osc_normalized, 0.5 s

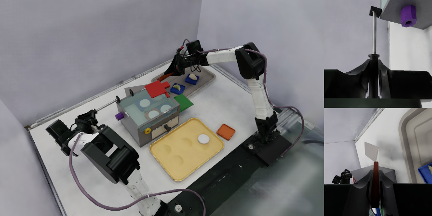R 556 -161 134, 65 60 -46, -20 -45 -87, 12. L 496 299 177, 45 -89 -14, -31 -1 -95, 18. Camera -154 415 903, 52 -39 -76, -61 -80 0

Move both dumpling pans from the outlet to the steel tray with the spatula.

[0.097, 0.270, -0.108, 0.002, 0.005, 0.004, 1.00, 0.000, 0.000, 0.000, 0.000, 0.000, 0.000, 1.00]
